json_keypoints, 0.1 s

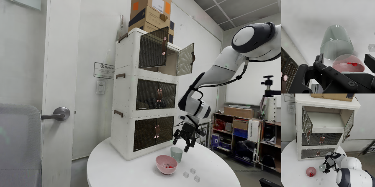R 575 -64 92, 10 48 -87, -99 15 -3, 89. Camera 148 564 442, 82 -57 -2, -57 -82 7
{"arm": {"points": [563.1, -121.5, 196.2, 629.1, -71.9, 93.5, 521.5, -55.8, 89.9]}}

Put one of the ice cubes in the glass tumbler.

{"arm": {"points": [548.7, -99.2, 220.5, 604.0, -63.1, 106.5, 495.1, -60.3, 106.5]}}
